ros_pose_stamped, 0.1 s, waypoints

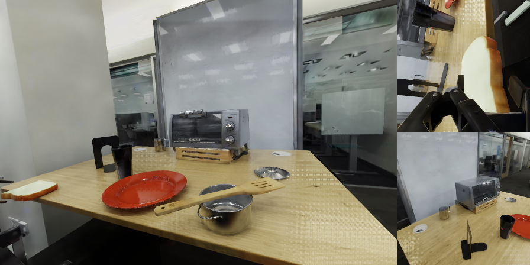R 231 340 30, 75 -59 -29, -39 -5 -92, 59. Camera 86 -478 250, 87 47 -13, 47 -88 -7
pose: {position: {x: 0.2309, y: 0.3398, z: 0.0298}, orientation: {x: -0.452, y: 0.664, z: -0.568, w: 0.181}}
gripper: {position: 0.0590}

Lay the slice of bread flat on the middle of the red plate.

pose: {position: {x: 0.2544, y: 0.3308, z: 0.0130}, orientation: {x: -0.448, y: 0.673, z: -0.561, w: 0.174}}
